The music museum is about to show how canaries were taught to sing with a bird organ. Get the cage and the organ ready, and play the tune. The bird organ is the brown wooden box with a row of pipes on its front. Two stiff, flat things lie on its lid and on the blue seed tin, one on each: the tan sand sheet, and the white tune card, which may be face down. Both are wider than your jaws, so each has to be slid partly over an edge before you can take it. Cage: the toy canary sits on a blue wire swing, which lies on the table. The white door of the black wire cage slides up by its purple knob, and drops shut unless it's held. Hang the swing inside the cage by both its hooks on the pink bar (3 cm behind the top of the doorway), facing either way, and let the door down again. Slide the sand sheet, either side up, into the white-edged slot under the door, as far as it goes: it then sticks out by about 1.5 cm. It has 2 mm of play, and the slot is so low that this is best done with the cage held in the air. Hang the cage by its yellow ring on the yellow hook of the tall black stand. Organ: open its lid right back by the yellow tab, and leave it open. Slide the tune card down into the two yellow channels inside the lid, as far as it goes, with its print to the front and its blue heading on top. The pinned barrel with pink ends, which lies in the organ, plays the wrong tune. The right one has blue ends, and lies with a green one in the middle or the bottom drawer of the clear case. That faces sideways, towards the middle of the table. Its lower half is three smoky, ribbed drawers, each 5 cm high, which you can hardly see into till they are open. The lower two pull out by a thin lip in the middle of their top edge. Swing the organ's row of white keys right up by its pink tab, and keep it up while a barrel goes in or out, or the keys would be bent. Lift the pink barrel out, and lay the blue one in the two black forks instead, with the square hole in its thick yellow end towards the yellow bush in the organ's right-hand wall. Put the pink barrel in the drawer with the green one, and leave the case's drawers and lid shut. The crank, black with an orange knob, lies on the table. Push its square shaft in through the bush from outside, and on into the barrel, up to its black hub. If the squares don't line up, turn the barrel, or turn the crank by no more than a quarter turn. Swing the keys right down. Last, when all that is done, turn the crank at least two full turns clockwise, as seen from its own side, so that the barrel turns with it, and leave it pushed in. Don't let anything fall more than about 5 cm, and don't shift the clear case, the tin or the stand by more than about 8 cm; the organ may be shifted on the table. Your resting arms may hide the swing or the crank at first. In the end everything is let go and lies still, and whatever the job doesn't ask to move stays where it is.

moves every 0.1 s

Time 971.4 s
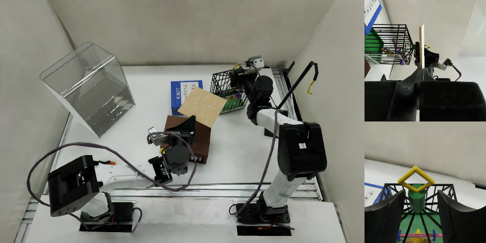C560 R559662411475499597597498525048 L509656347504502600499400502002

R492498508
R492498505499500503500
R493498505499500503500
R493498505499500503500
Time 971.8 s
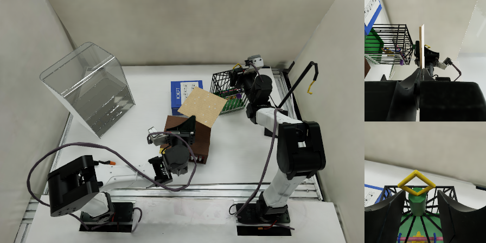C560 R559662412474498597597499526048 L509656347504502600499400502002

R494499504499500502460
R496501502498501501460
R499503500498501501463
R500501500499500501480
